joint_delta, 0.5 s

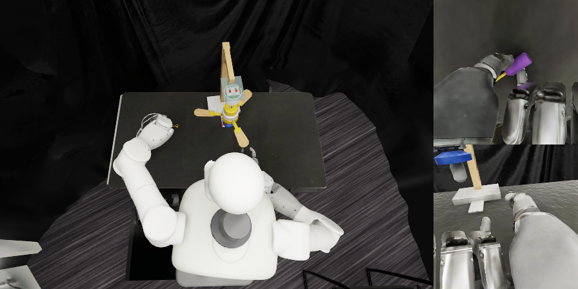R joints 9 -50 36 112 62 -9 18, 417 -86 111, 95 18 24, -3 -74 67, 41, tips -45 -76 201, -41 -124 201, -17 -80 100, 3 -81 93, 21 -87 83. L joints 78 -37 -37 55 -80 7 -26, 541 408 9, -10 31 -95, 95 30 0, 13, tips -31 92 194, -32 114 196, -13 80 100, 8 81 93, 26 87 83. Camera 1 43 1275, 35 2 -94, 9 -100 1

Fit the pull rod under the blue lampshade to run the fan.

R500500500500500500500503t500500500i500500500 L529477498541497514488487r500500500
